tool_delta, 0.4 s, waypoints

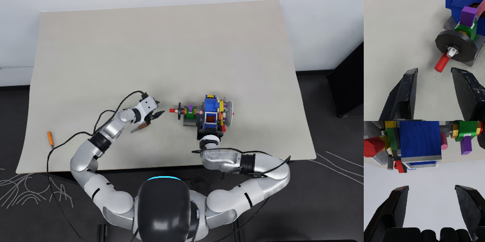R 91 876 310, 4 52 86, -100 -5 8, 51. L -89 925 386, 67 56 49, 49 16 -86, 35. Camera 1051, -1 94 34, 100 1 0

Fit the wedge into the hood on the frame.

R450528514510521543499 L389499448484502493501
